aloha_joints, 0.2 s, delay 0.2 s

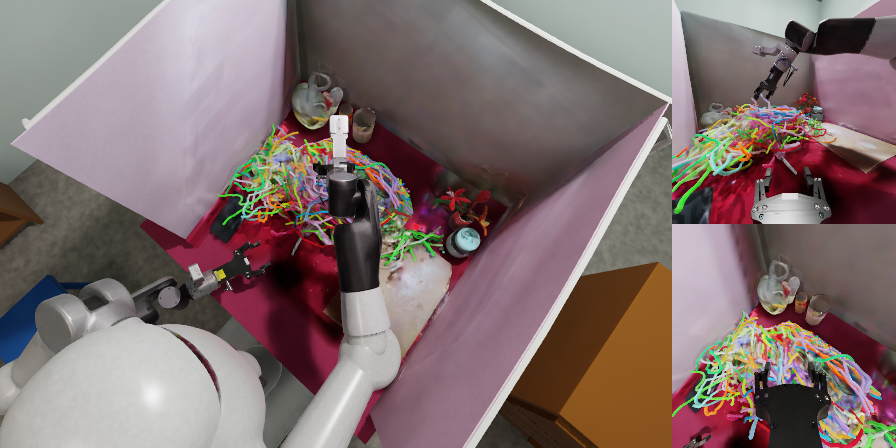R joints 71 -5 -58 -54 70 63 -18, 576 166 204, 42 46 -78, 68 -73 -7, 69. L joints 52 15 3 -112 -7 -27 -10, 271 176 82, 94 -34 -9, -34 -94 0, 61. Camera 276 -105 1118, 19 17 -97, 66 -75 0
[0.916, 0.266, 0.048, -1.950, -0.120, -0.478, -0.183, 0.88, 1.236, -0.088, -1.009, -0.943, 1.230, 1.100, -0.310, 1.00]

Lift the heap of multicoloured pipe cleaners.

[0.916, 0.266, 0.048, -1.950, -0.120, -0.478, -0.183, 0.87, 1.230, -0.059, -1.196, -0.896, 1.309, 0.947, -0.261, 0.96]
